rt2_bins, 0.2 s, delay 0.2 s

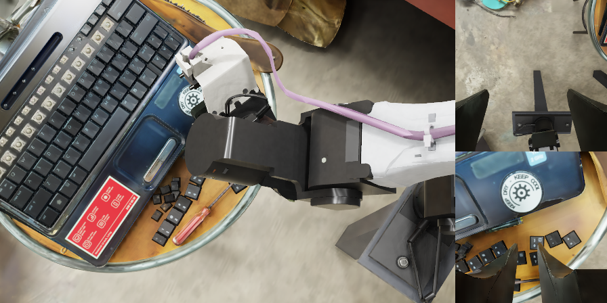R 263 -142 37, 67 -16 -72, -28 -96 -5, 21. L 279 279 305, 47 0 -88, 0 -100 0, 87. Camera 150 4 757, 13 -18 -98, -81 -58 0

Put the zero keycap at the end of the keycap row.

0 127 128 125 126 131 128 194 128 128 128 128 128 128 0
